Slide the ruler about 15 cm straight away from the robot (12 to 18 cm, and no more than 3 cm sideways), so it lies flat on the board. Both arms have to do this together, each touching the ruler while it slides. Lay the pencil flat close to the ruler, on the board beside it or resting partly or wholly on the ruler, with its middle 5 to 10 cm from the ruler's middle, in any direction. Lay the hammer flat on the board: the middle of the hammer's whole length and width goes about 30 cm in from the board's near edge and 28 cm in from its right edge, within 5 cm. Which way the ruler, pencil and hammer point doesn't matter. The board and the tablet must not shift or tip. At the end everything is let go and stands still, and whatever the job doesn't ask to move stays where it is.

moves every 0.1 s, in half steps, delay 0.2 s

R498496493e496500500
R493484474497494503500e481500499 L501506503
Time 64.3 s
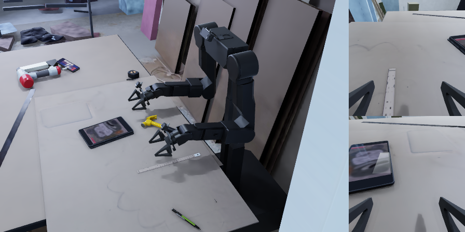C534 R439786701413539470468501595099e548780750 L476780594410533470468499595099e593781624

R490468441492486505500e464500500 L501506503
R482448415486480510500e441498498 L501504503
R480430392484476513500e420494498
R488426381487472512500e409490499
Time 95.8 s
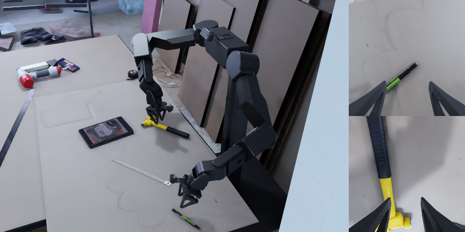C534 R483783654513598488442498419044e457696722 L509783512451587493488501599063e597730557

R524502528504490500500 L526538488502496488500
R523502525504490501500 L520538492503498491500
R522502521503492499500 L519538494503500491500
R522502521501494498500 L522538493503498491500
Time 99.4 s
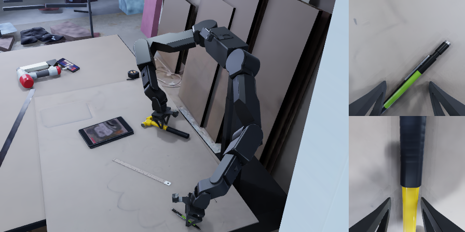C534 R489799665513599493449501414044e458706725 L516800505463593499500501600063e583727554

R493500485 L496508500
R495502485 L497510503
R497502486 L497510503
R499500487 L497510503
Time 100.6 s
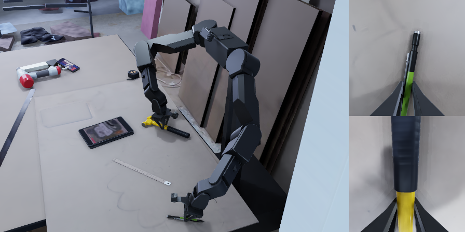C534 R488800664513599493449501414023e458708724 L514800505462592499500501600009e581727554

R498498495 L509502503501500498492
R500498496 L507502505501500498492
R497482497 L509488503e517500500
R499468497 L508470503e524496498
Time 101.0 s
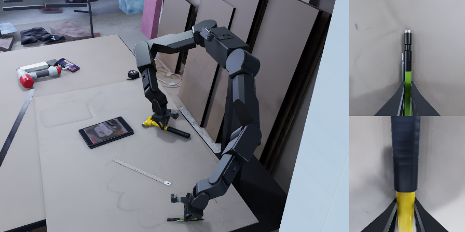C534 R488800663513599493449501414023e458708724 L514800505462592498499502600009e582727554

R499434497 L509442499
R498400495 L505414493
R495422492495498502490 L502424484493502506492
R492464499 L499446480493502508492
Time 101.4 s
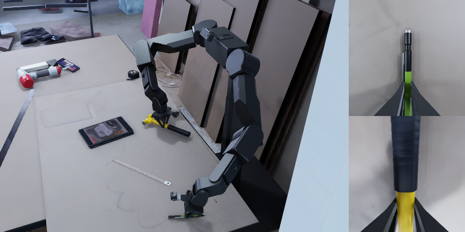C534 R489792663513599494449502414023e458704724 L515796508466594502498497600009e584728554

R499492508 L502474490496502505492
R503496510 L501480492
R503496510 L501478492
R503496510 L503478492
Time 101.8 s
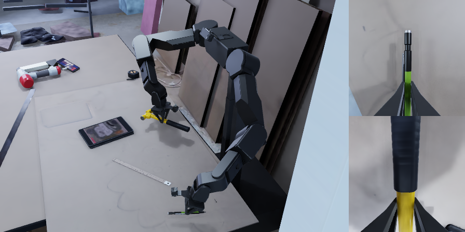C534 R487787661511599493449499414023e457699724 L515792506464593500498499600009e587726554

R502498507 L502480490
R501498503 L503486491
L501494496
hold
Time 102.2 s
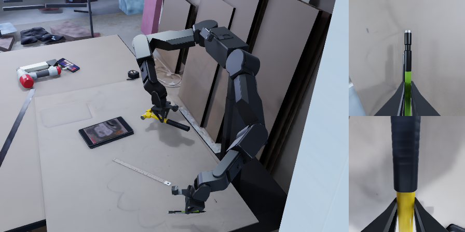C534 R487787662512599493449500414023e457699725 L515790506463593499499500600009e588726554

L498496499
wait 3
R484498515500504500490 L492500516500502500492
R467498531500506500490 L483500534
R449498545499510502490 L476504553498508499492
R439498546499510504490 L470506564500510500492
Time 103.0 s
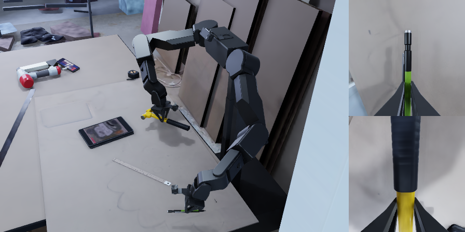C534 R486787666514599493448502415023e457699729 L514788507463593499498501600009e589726554

R435494544498510506490 L464506570502510501492
R431494543498512506490 L462508574502510501492
R428494544500512506490 L458514580503510503492
R428494544500514506490 L456518584505510504492
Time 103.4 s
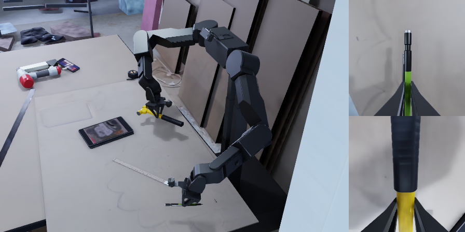C534 R478787676515599492443502418023e457697740 L511787516464593498502503600009e592729556

R428494544500514506490 L460516581506510502492
R428494546500512506490 L462512580504510501492
R426494545500512506490 L463512578504508501492
R427492543500514506490 L462514580504510501492
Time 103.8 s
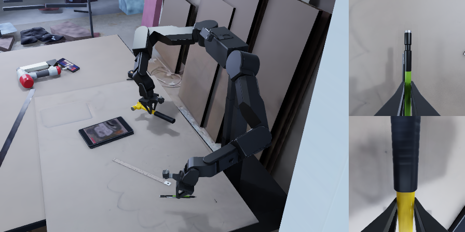C534 R468788686514599492437502422023e458695749 L505788527464593499506503600009e592733558

R426494545500514506490 L461514582506510502492
R425494547500512506490 L464514581504508501492
R424492549500514506490 L468518582504508500492
R425490547500514506490 L466518586504510500492
